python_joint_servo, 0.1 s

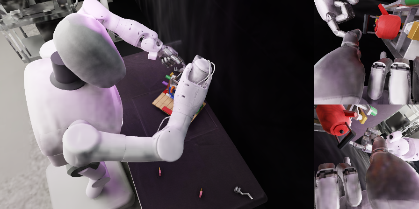R joints 82 -19 30 71 -92 39 -11, 553 56 298, -13 48 -87, -97 -24 1, 67, tips -61 -55 199, -57 -135 199, -27 -77 96, -7 -80 91, 11 -88 81. L joints 110 -48 -39 82 18 8 -4, 552 135 248, 6 -99 -10, 55 12 -83, 66, tips -57 58 196, -57 136 197, -27 77 97, -6 80 92, 12 87 83. Camera 120 -559 1063, 22 52 -83, 92 -40 -1
right.servo_j([1.434, -0.338, 0.518, 1.242, -1.611, 0.685, -0.188])
right.gripper.move(0.067)
right.move_thumb(-0.061, -0.055, 0.199)
right.move_index(-0.057, -0.135, 0.199)
right.move_middle(-0.027, -0.077, 0.096)
right.move_ring(-0.007, -0.080, 0.091)
right.move_little(0.011, -0.088, 0.081)
left.servo_j([1.913, -0.842, -0.673, 1.429, 0.316, 0.138, -0.067])
left.gripper.move(0.066)
left.move_thumb(-0.057, 0.058, 0.196)
left.move_index(-0.057, 0.136, 0.197)
left.move_middle(-0.027, 0.077, 0.097)
left.move_ring(-0.006, 0.080, 0.092)
left.move_little(0.012, 0.087, 0.083)

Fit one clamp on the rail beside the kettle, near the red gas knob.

right.servo_j([1.421, -0.390, 0.553, 1.253, -1.580, 0.686, -0.239])
right.gripper.move(0.070)
right.move_index(-0.057, -0.134, 0.199)
right.move_middle(-0.027, -0.077, 0.097)
left.gripper.move(0.070)
left.move_index(-0.057, 0.135, 0.197)
